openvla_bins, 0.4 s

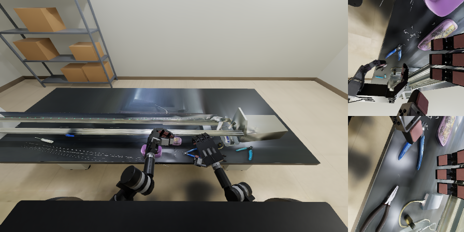R 161 248 812, -83 4 56, 44 -56 70, 79, tips -29 90 161, -6 171 195, -11 195 171, -9 215 142. L -13 149 753, 68 -72 14, 6 -14 -99, 58, tips -23 -99 156, -24 -156 169, -29 -179 145, -28 -197 117. Base. Camera 801, 0 -71 -70

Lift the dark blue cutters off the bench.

127 140 132 133 120 125 161 128 128 128 124 124 125 124 124 125 125 125 126 128 128 128 128 128 128 118 128 128 128 128 128 128 128 128 128 128 128 128 128 128 128
